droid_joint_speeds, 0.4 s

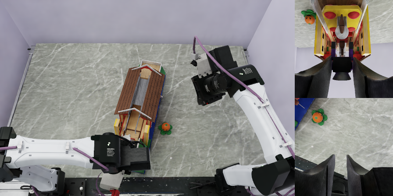R joints 17 75 81 -71 -5 -7, 253 -213 242, 41 22 -89, 43 -90 -2, 19. L joints -88 79 67 -74 -27 108, 118 50 187, 46 -8 -89, 23 97 3, 32. Camera -189 9 974, 52 -4 -85, -2 -100 3

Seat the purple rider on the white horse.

[0.00, 0.00, 0.00, 0.00, 0.00, 0.00, 0.77, 0.02, -0.01, -0.04, 0.05, 0.02, 0.00, 1.00]
